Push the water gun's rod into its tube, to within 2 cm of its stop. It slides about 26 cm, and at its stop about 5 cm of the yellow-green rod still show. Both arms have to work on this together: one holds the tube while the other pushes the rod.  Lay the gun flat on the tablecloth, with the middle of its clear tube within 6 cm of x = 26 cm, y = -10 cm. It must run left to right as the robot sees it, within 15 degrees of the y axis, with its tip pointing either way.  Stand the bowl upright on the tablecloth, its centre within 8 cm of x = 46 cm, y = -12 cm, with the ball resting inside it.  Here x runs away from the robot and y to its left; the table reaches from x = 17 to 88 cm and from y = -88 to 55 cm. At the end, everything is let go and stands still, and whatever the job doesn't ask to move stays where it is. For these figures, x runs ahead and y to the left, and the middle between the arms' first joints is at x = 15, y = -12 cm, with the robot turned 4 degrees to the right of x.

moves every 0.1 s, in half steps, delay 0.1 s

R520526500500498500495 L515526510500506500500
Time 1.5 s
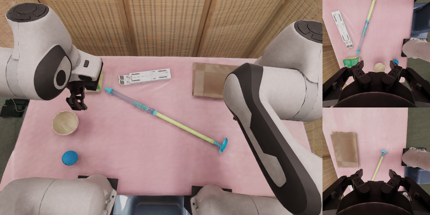C569 R565645305499600498487498401085e553559189 L438646315497600496490495401085e430557202

R540552498500496500495 L532554521502510500500
R570592496502494500489 L556596534502520498500
R596628493500492498493 L577632542498526498500
R610650492498490496486 L590656546496530496495
R614660490496490496492 L596666548494532497495
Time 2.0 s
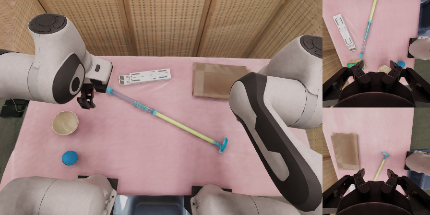C569 R576657305498600501490501401073e555557193 L446658321497600501480500402085e430554211

R612658492496488496486 L596668550493532495494
R610656494496488496493 L594666552493532495500
R596636493494490497489 L592662552493530495500
R584618493494490497495 L592656554495530494500
R556580494494492497500 L584636553496526496500
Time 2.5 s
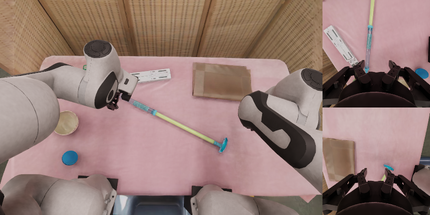C569 R593681304498600502495502400055e559552210 L462686330499600502462501408078e435550240

R534548498496494496500 L574618548496524496500
R518520500496496496500 L548580535496516498500
R512506503498496496500 L527546523496512500500
R510502501 L509520513498508500500
R510504499 L503506508500506500500
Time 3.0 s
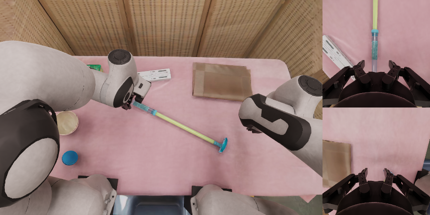C569 R597687304499600501496501400054e561551219 L471700335501600500455500411078e441554261

R508504497
R506504497
R506504497
R506504499
R504504500
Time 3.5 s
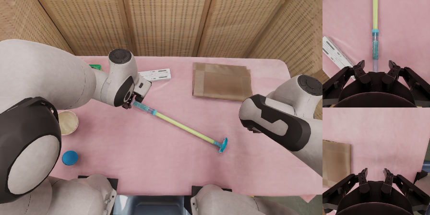C569 R597687303500600500498500400054e561551219 L471700336501600500453500412078e441555262

R502504500
hold
hold
hold
hold
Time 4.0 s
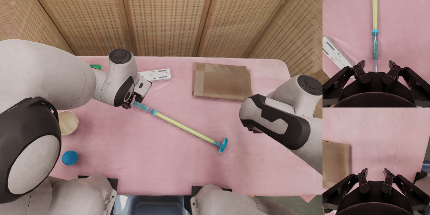C569 R598687303500600499498499400054e562551220 L471700336501600500453501412078e441555262

hold
hold
hold
hold
hold
hold
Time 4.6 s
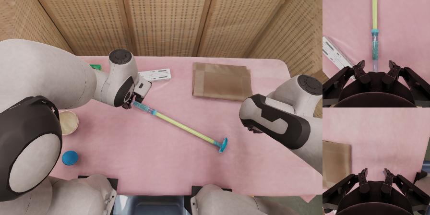C569 R598687303500600500498500400054e562551220 L471701336501600500453500412078e441555263

hold
L500514502500500500495
L500530504500500500495
L502546504500498500495
L502556504
L503562506
L505562508
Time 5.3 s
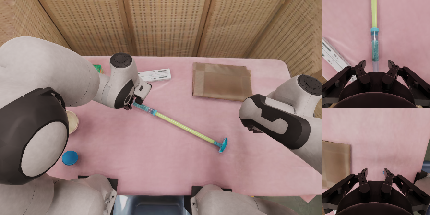C569 R598687303500600500498500400054e562551220 L471707336501600501451501413073e443557268

L507558509
L507556509
L509538507500494502487
L509522505500494502487
L509506505500496502479
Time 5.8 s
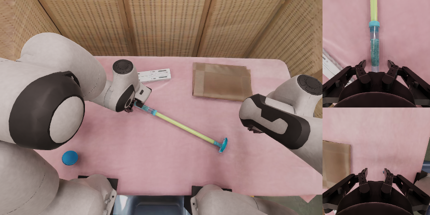C569 R598687303500600500498500400054e561551220 L471717336501600500452500412060e444562276

L509496505500496502490
L506492503500496502484
L504494502500496502492
L504494500500496502487
L502494498500498500494
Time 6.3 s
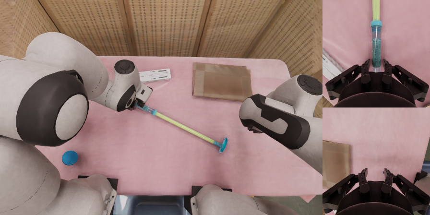C569 R598687303500600500498500400054e561551220 L472717337500600501453501412042e445563277

L500494496498498500489
L498494496498500500495
L498494498498500500490
L498492498500500500495
L498492498500500500489
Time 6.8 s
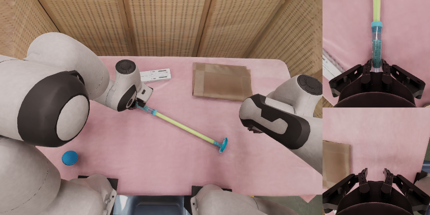C569 R598687303500600500498500400054e561551220 L472717337500600500453500412026e446562277

L498492498500500500494
L498492498500500500475
L500492498500500500475
L501470494500500500475
L505448489
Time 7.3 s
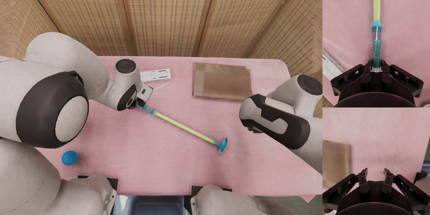C569 R598687303500600500498500400054e561551220 L472716337500600500453500412026e445561275

L518436466500488498490
L530432442502476498490
L548442404502462498490
L561454375502452498490
L571462355500448498490
